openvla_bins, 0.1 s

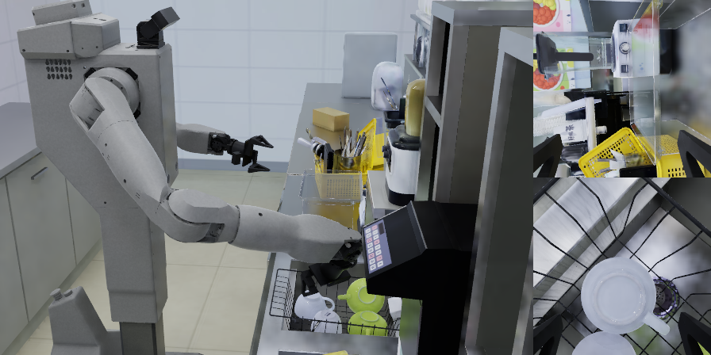R 142 311 1667, -33 65 69, 81 -17 55, 89. L 7 -71 2193, 88 29 -38, -13 91 39, 89. Base. Head 0 55. Camera 915, 0 -94 -34

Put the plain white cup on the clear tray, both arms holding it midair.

126 132 131 128 127 128 253 128 128 128 128 128 128 253 128 128 128 128 128
